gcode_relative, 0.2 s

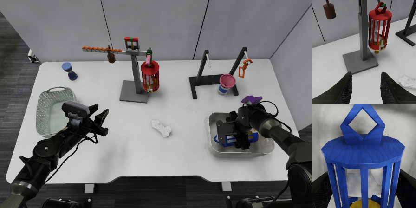R 259 -293 73, 2 -7 -100, 99 15 1, 71. L 295 192 244, 78 -42 -46, -47 -88 0, 33. Camera -1 11 857, 46 0 -89, -1 -100 0

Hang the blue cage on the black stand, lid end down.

T1 G91 G1 X3.9 Y-0.8 Z44.0 A0.3 B-4.8 C0.0 S30.7
T2 G91 G1 X0.0 Y0.0 Z0.0 A0.0 B0.0 C0.0 S34.4
